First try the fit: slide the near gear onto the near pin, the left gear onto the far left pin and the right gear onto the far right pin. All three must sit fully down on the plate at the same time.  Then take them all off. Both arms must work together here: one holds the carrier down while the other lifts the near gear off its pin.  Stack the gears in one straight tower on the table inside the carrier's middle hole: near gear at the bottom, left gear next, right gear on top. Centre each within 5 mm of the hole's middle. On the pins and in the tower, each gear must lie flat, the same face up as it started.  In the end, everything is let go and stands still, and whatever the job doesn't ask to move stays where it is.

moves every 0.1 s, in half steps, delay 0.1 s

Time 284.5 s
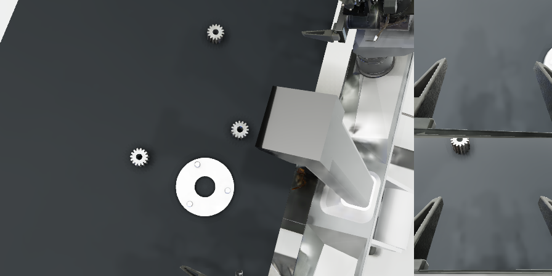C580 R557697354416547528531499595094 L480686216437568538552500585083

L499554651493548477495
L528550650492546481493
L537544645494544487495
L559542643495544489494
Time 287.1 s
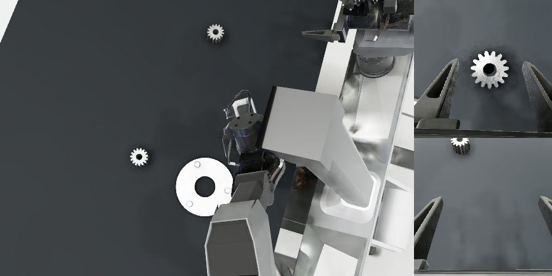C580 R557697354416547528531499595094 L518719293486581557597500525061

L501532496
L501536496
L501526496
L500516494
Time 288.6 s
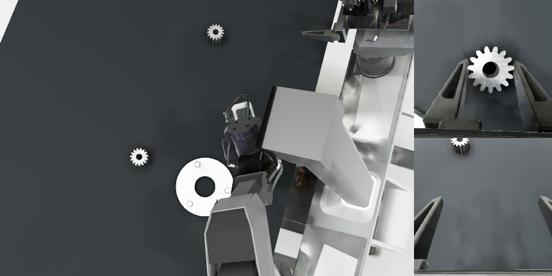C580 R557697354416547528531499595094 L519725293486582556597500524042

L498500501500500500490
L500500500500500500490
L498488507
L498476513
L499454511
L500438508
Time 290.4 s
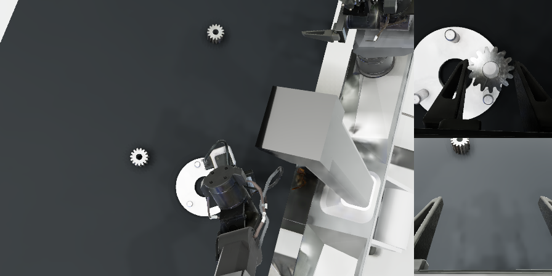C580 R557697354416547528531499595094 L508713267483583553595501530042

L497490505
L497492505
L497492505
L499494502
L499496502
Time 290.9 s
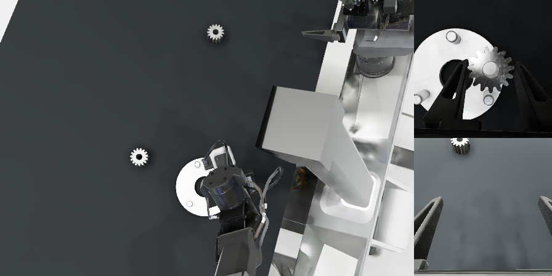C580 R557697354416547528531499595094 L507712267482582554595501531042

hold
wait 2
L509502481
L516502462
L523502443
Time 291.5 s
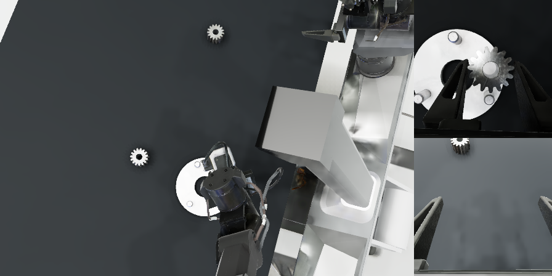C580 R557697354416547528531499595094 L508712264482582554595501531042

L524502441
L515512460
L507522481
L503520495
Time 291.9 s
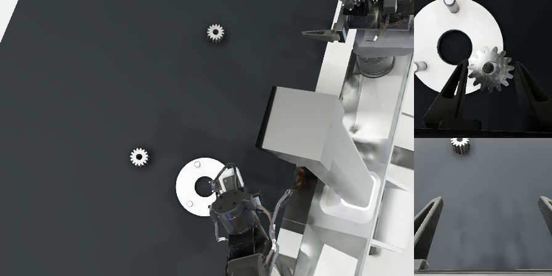C580 R557697354416547528531499595094 L511713257482581555595500531042

L503514495
L503508497
L501504498
L501504498
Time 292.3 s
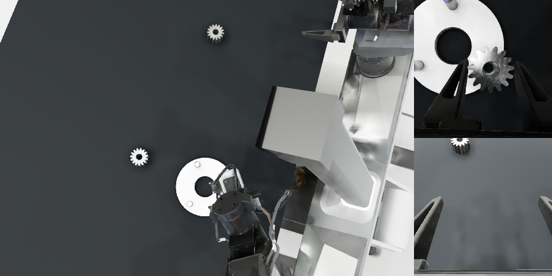C580 R557697354416547528531499595094 L511715257482582554595500531042

L501504498
L501504498
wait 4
L498500499
L496502499
hold
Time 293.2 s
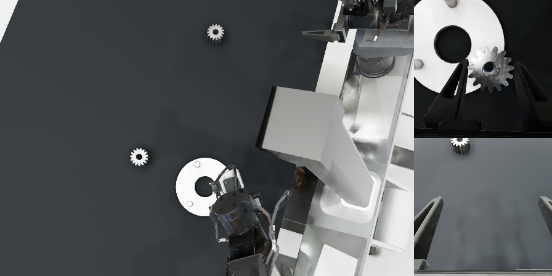C580 R557697354416547528531499595094 L511715256482582554595500531042

hold
hold
hold
L502502499
L502506499
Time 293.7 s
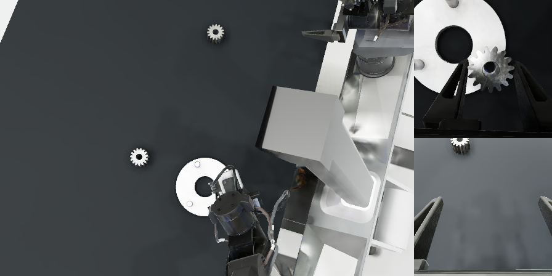C580 R557697354416547528531499595094 L511716256482582554595500531042

L502508499
L500508500
L500506500
L500506500
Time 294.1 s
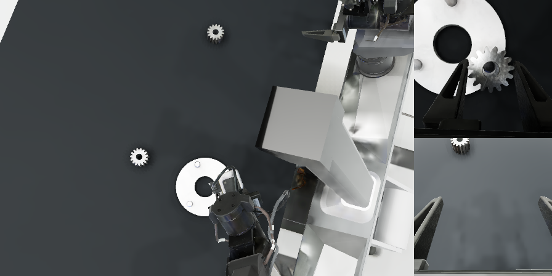C580 R557697354416547528531499595094 L511717256482582554595500531042

L500508500
L500510500
L499512498
L501512498
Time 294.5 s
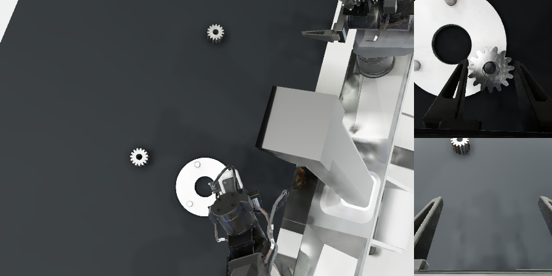C580 R557697354416547528531499595094 L511718257482582554595500531042

L501514498
L502516499
L500514500
L500514500
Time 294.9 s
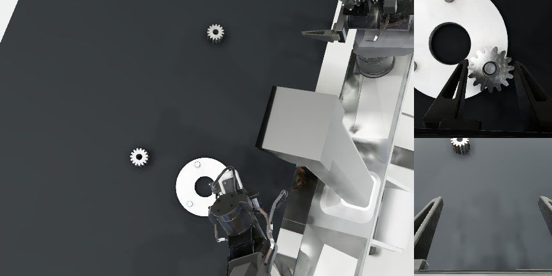C580 R557697354416547528531499595094 L511721257482582554595500531042

L499514498
L501514498
L501512498
L502506499
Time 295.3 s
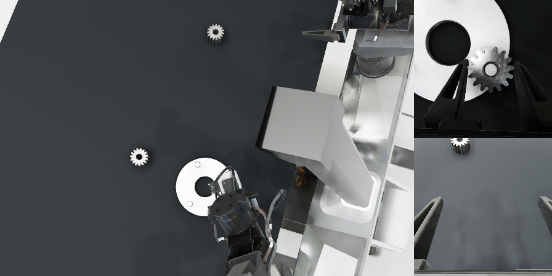C580 R557697354416547528531499595094 L511723257482582554595500531042

hold
hold
hold
hold
L499502498499500498514
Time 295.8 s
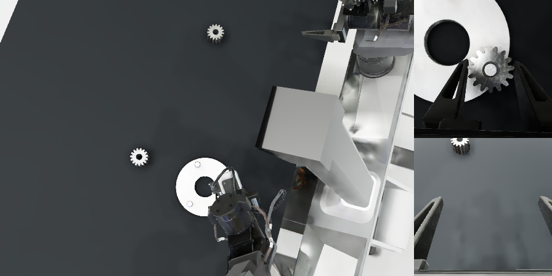C580 R557697354416547528531499595094 L511723257482582555595500531042

L499502498499500498512
L499502498500500500509
hold
hold
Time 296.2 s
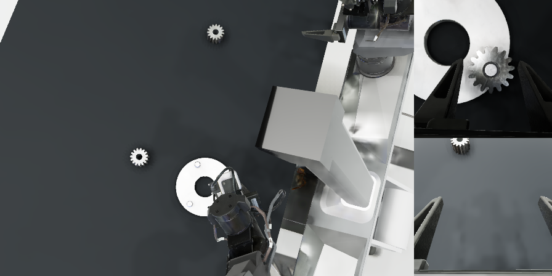C580 R557697354416547528531499595094 L511723257482582555595500531053

hold
L500490500
L500480500
L499464502
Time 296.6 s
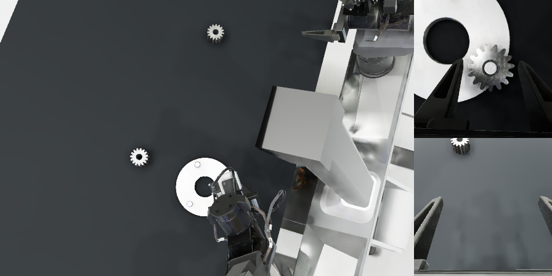C580 R557697354416547528531499595094 L511722256483583554595500530053

L497452505
L477452513504496501500
L454456522504492501500
L417472535502480501500
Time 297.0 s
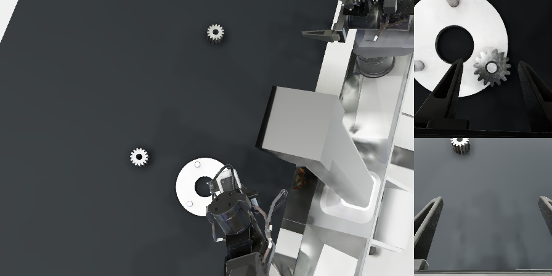C580 R557697354416547528531499595094 L508715258482582554595500532053

L390486543502472501500
L374498548500468500500
L374506546498468499500
L374506548500470500505
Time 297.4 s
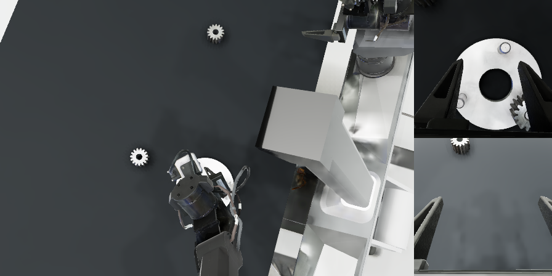C580 R557697354416547528531499595094 L486712266471582550587500550053

L374508548500470500505
L389520541498474499505
L405532537498476499500
L438538525498484499500
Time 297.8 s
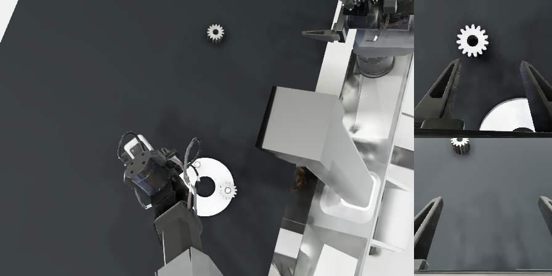C580 R557697354416547528531499595094 L464713274463581545576499565058

L463538515498490499500
L485526505
L492512502
hold
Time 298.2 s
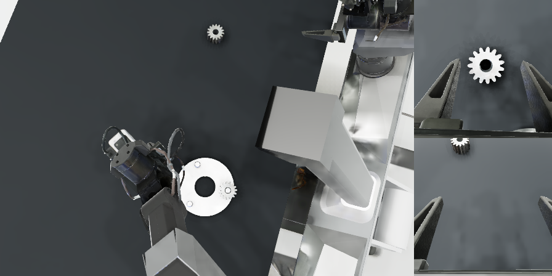C580 R557697354416547528531499595094 L460718276461582542574500568058

hold
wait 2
L497518497
L496536495
L500548492
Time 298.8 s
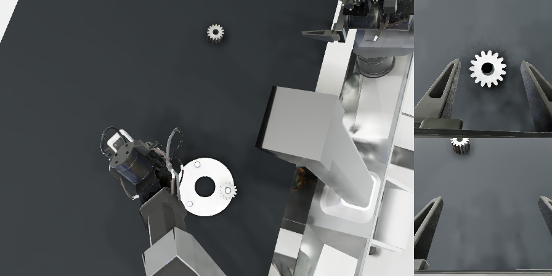C580 R557697354416547528531499595094 L458719276460581543572500569058

L505550494
L504530499
L504514499
L502504501
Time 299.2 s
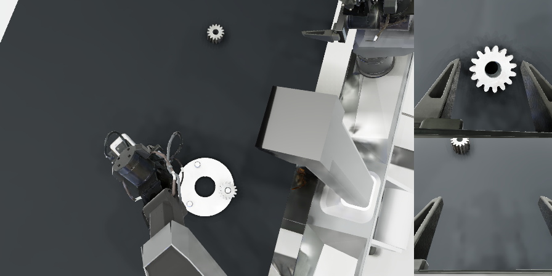C580 R557697354416547528531499595094 L459726275461582542573500569058

hold
hold
R488490503499500496500 L502500499500500500473
R477482507497500490500 L502500499500500500473
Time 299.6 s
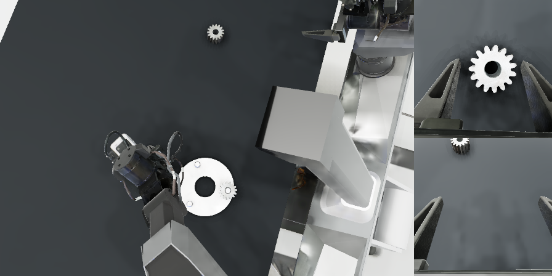C580 R556697354416547528531499595094 L459725276461582542573500569049

R446474514494500481493 L498490507500500500483
R423470521492498473493 L495478512500500500491
R396492521494490466489 L495456510501500502490
R378510509494478464492 L498438507502500501490
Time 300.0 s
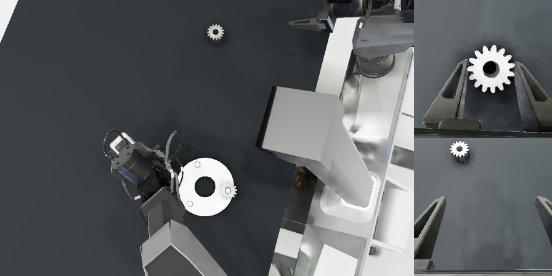C580 R543691358423558525529498596085 L459725276462584540573500568042

R374544496492472465489 L513428494
R376562489492470467492 L523426481506500505490
R390584481493470469489 L557446452506502505490
R398594478494470473492 L584466431503504503490
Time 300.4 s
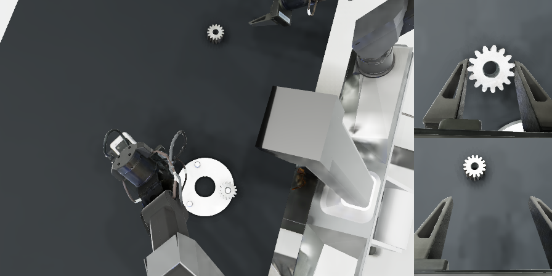C580 R520699356432573509509497600071 L464715272462583541574500568042

R415594479495476476491 L590480425
R428588484494484481495 L582480432
R452566487495490485495 L555480454505502503490
R468546491497492490500 L537482470505502503490
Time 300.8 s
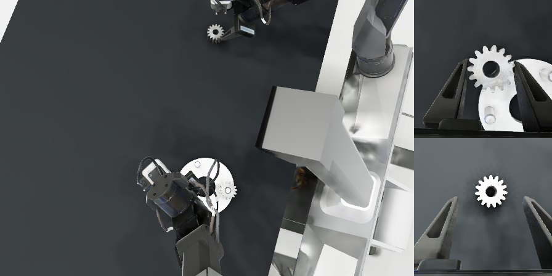C580 R506714354441581499497499600062 L480714258464584541575501566042

R484522494499496496500 L514484490505500503490
R493508496 L504488499
L497490503
L499492504
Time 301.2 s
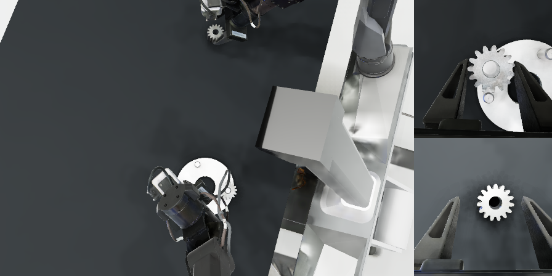C580 R504717353443582498495500600060 L482714256463583542575500566042

L499492504
L497492503
L497492503
L499496502
hold
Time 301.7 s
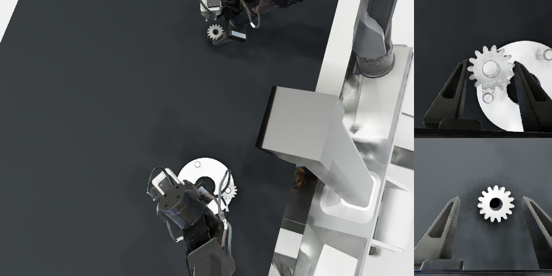C580 R504717353443582497495500600060 L482713256463583542575500566042

hold
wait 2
L512500486
L526500469
L537502456
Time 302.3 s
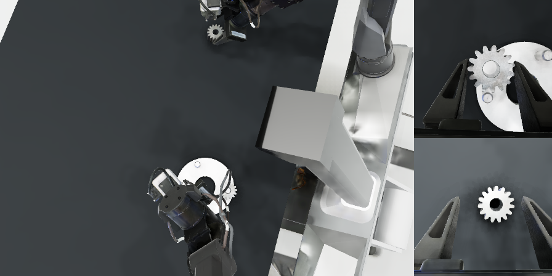C580 R504716353443582497495500600060 L484712254462582543575500566042

L541504455
L526514469
L512524486
L503520495
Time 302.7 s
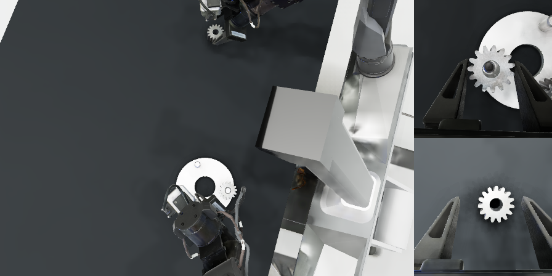C580 R504716353443582497495500600060 L489714249461581544575500566042

L503514495
L503510497
L501506498
L501506498
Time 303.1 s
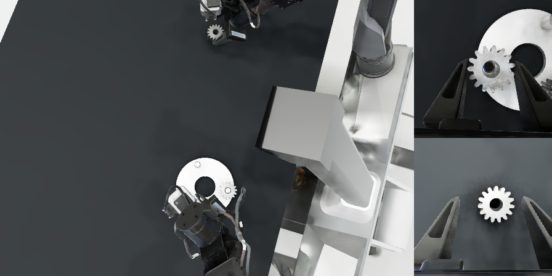C580 R504716353443582497495500600060 L489715249462582543575500566042

L503506497
L501504498
hold
hold
hold
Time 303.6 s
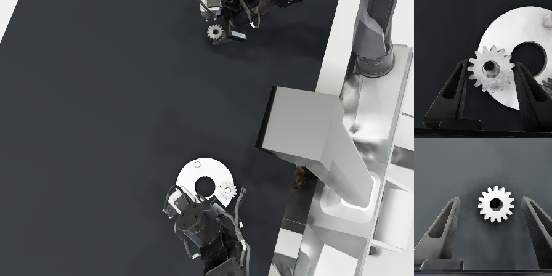C580 R504716353443582497495500600060 L489716248462582543575500566042

hold
L500502500
L499504498
L499506498
L500508500
L500508500
L502508499
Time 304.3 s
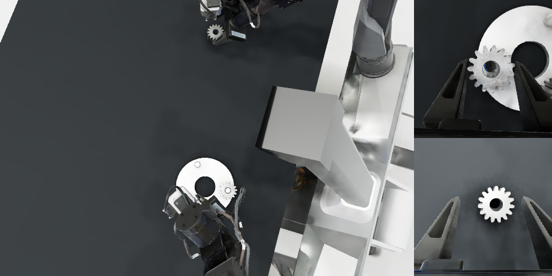C580 R504716353443582497495500600060 L489717248462582543575500566042

L502506499
L500508500
L499508498
L501510498
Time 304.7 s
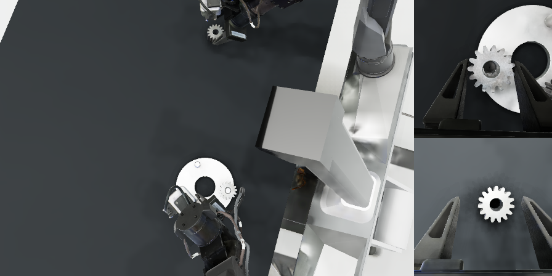C580 R504716353443582497495500600060 L489718248462582543575500566042

L501510498
L501512498
L499516498
L500518500
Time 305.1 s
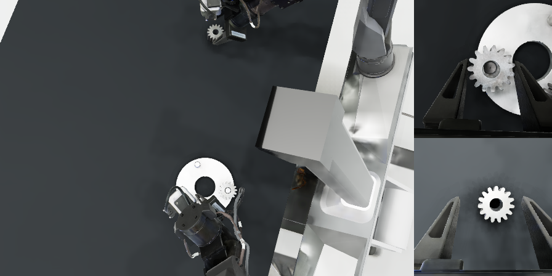C580 R504716353443582497495500600060 L489720249462582543575500566042

L502514499
L501512498
L501514498
L499514498
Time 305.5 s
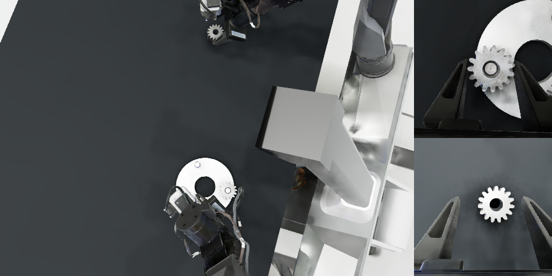C580 R504716353443582497495500600060 L489722249462582543575500566042

L501512498
L502508499
L500504500
hold
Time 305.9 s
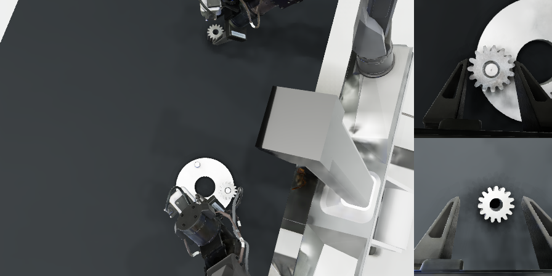C580 R504716353443582497495500600060 L489723249462582543575500566042

hold
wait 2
R502506508 L501500498500500500514
R504514513 L499500498500500500512
R504520513 L502490499500500500509
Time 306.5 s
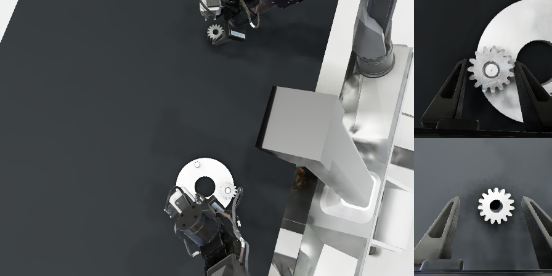C580 R503716354441581497495500600060 L489723249462582543575500566052

R506524507 L502482499
R507524502 L502466499
R506526500 L499454502
R506530500 L499442498
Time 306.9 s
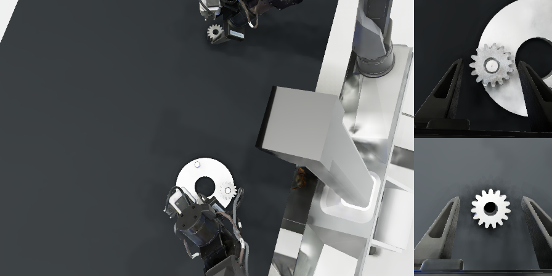C580 R503721355441581498495499600060 L489718248463583542575500566052

R506534500 L500436494
R506524500 L503434468504512501500
R506514500 L508438441504524501500
R504504501 L502456422503524503500
